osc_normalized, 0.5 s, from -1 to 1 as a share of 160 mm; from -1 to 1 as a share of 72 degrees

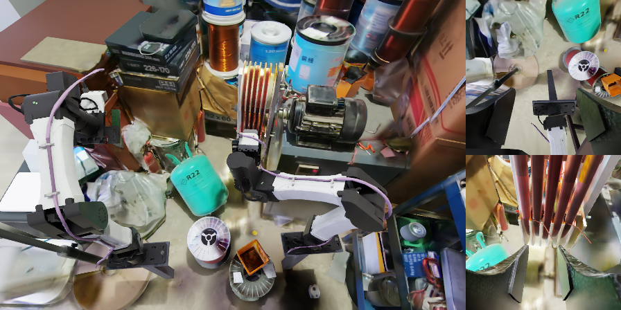R 297 -98 711, 98 -16 -10, -16 -99 5, 40. L 272 350 801, 45 -2 -89, -3 -100 1, 87. Camera -195 -12 1396, 55 -4 -83, -7 -100 0

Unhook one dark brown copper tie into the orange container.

[0.000, 0.000, -0.002, -0.002, -0.001, -0.004, 0.08, 0.000, 0.000, 0.000, 0.000, 0.000, 0.000, -1.00]
